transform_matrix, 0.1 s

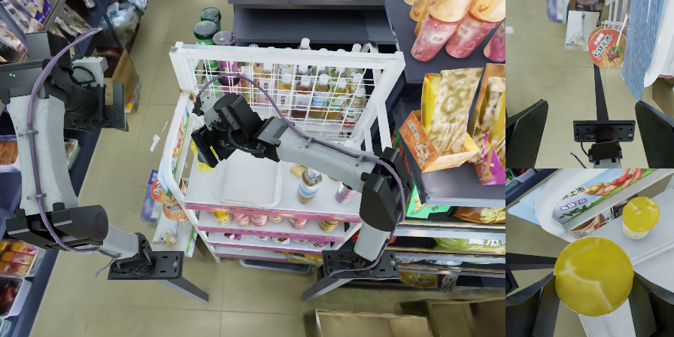R 265 118 231, 34 74 -57, 82 -53 -20, 63. L 274 352 331, 48 0 -88, -2 -100 -1, 87. Camera -158 -13 898, 48 1 -88, 0 -100 -2
right matrix: 0.449 0.825 0.343 0.265 0.405 -0.531 0.745 0.118 0.796 -0.196 -0.572 0.231; gripper: 0.063
left matrix: 0.878 -0.017 0.479 0.274 -0.018 -1.000 -0.003 0.352 0.478 -0.006 -0.878 0.331; gripper: 0.087

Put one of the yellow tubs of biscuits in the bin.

right matrix: 0.685 0.612 0.395 0.264 0.334 -0.746 0.576 0.067 0.647 -0.263 -0.715 0.225; gripper: 0.060
left matrix: 0.878 -0.017 0.478 0.274 -0.018 -1.000 -0.003 0.352 0.478 -0.006 -0.878 0.331
